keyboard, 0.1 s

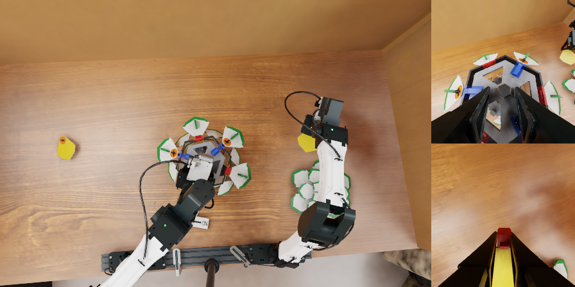R 364 1029 193, 20 94 28, 93 -10 -34, 19. L -31 876 50, 21 66 72, 96 1 -29, 40. Camera 1115, 1 99 12, 100 -1 0

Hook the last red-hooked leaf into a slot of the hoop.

R> a14 r13 s13 i4 e2 j5 x19 L> a3 r6 s8
